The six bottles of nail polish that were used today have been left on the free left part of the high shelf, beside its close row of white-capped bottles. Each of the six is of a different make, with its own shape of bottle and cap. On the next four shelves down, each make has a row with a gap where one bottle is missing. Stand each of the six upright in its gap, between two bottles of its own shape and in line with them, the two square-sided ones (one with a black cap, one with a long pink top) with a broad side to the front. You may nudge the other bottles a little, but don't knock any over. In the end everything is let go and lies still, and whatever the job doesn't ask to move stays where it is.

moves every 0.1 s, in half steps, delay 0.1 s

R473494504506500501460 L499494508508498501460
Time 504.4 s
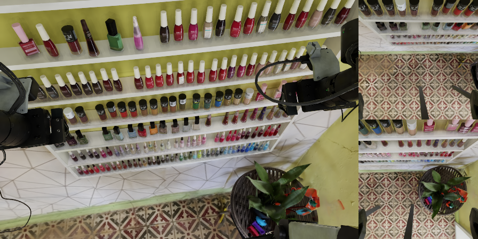C555 R570606333495588548599497515098 L423606312491588547599501517098

R448486510512500502460 L497486516514498502460
R429480513520502503460 L496478524522496503460
R425474512524506504471 L497468522528494504475
R432472507522510503484 L497468518528492504487
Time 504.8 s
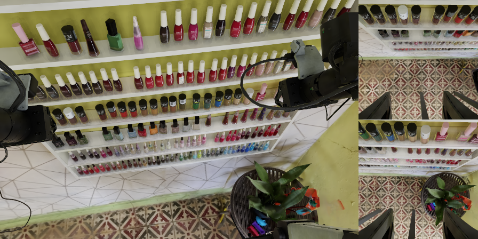C555 R560605335492585552598497520041 L422605315489584553598502518042

R436472510521514505500 L499466516528492502500
R437474514521514505500 L499466520528492502500
R439474513523514506500 L501468520528492502500
R439474515523514506500 L501470520528492504500
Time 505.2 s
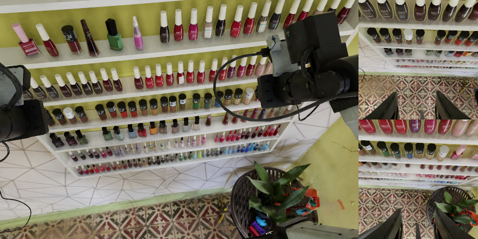C555 R546601337489578561598497521032 L420601320484575564598502522035

R437474514523516506500 L501468518528492504500
R441474517521516505500 L499468516526492504500
R438478520522516503500 L499468516526492504500
R435474524524514504500 L499468518526492504500
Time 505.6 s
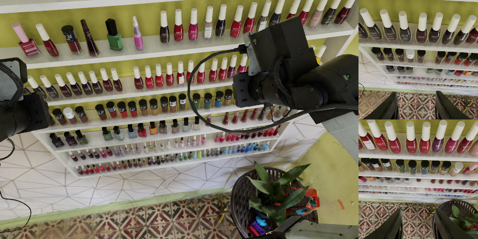C555 R533598338488571570598497520032 L420597324480565573597501525035

R438468522524512504500 L497468518526492504500
R440464523525514506500 L497466518527492506500
R435456524527512508500 L497466516527492506500
R436452522527512508500 L498468514525492506500
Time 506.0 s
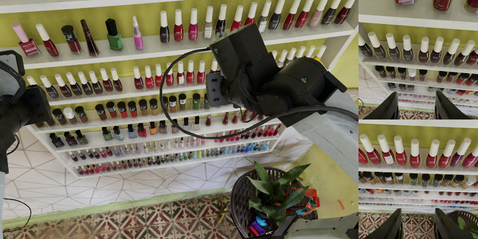C555 R520597341488564576598496519032 L419593329476553581596501528035

R436452522527512508500 L498468514525490506500
R431452523529512509500 L497466516525490506500
R434454522529510509500 L496468514525490506500
R434456520527510506500 L494466515525490506500
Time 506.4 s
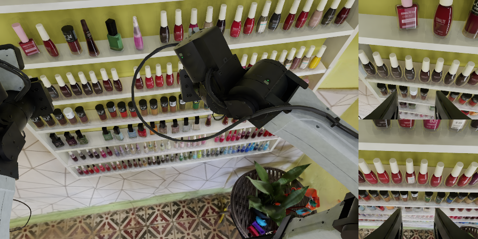C555 R506593344486554583598497518032 L418590333471541587595501531035

R434454520527510506500 L494466515525492506500
R434452520527510508500 L496468514525492506500
R434454518527508508500 L495468515525492508500
R432454518527508506500 L497468518527492508500
